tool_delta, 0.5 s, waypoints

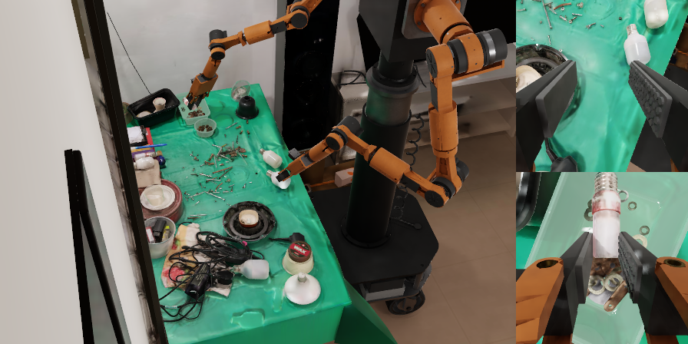R -252 1571 1964, -35 90 26, 75 10 65, 21. L 89 1443 1451, -37 82 43, 76 0 65, 45. Base. Camera 1616, 0 70 71, 100 0 0

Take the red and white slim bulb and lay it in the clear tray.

R496501514500500499514 L500500500500500500501 B500500500
